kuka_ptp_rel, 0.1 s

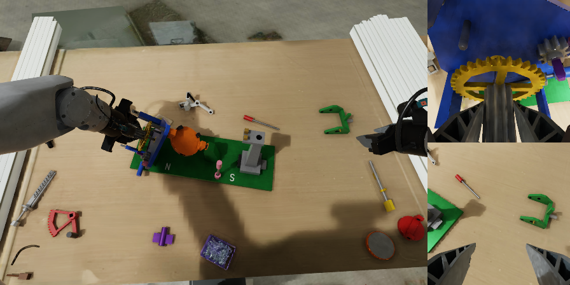R joints -84 53 55 -122 113 12 20, 371 -360 235, 54 19 -82, 34 -94 0, 50. L joints -37 -52 73 -91 -39 -15 -29, 481 222 102, 24 -33 -91, -84 40 -36, 28. Camera 101 15 757, 46 -2 -89, -5 -100 0

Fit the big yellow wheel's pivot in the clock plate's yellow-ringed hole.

R: GRIP(49.9)
L: PTP_REL {A1 0.07, A2 -0.03, A3 -0.08, A4 0.56, A5 -0.30, A6 -0.91, A7 -0.75}
L: GRIP(0.0)
